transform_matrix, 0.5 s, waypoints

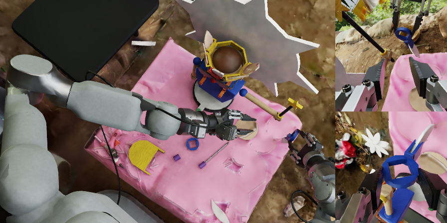R 580 -179 170, 46 50 -74, -84 -4 -55, 46. L 500 -48 244, 63 -65 -44, -77 -42 -48, 31. Camera 158 -1 1275, 20 16 -97, 64 -77 0
right matrix: 0.302 -0.835 0.459 0.580 -0.866 -0.039 0.499 -0.179 -0.398 -0.548 -0.735 0.170; gripper: 0.046
left matrix: -0.130 -0.770 0.625 0.500 -0.640 -0.416 -0.646 -0.048 0.757 -0.484 -0.438 0.244; gripper: 0.031

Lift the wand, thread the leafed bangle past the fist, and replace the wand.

right matrix: 0.290 -0.843 0.453 0.590 -0.858 -0.019 0.514 -0.183 -0.424 -0.537 -0.729 0.175; gripper: 0.000
left matrix: 0.120 -0.668 0.734 0.530 -0.437 -0.700 -0.565 -0.064 0.891 -0.253 -0.376 0.249; gripper: 0.030
